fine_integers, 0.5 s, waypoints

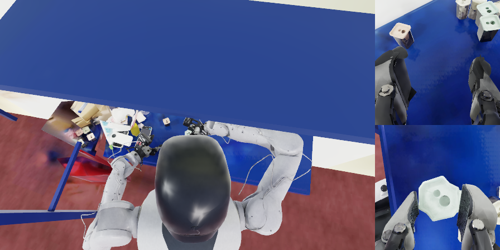R 439 -25 165, 12 70 -70, 88 -40 -25, 44. L 406 164 151, 65 -68 -34, -73 -68 -5, 61. Camera 26 -4 1217, 41 -1 -91, -5 -100 -1
43940,-2527,16535,-21280,-12208,-6572,4368,40638,16355,15125,20652,-9464,14883,6127

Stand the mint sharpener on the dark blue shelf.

43699,5570,17231,-20324,-13301,-6149,3666,41101,14781,15164,20254,-9949,14544,6216
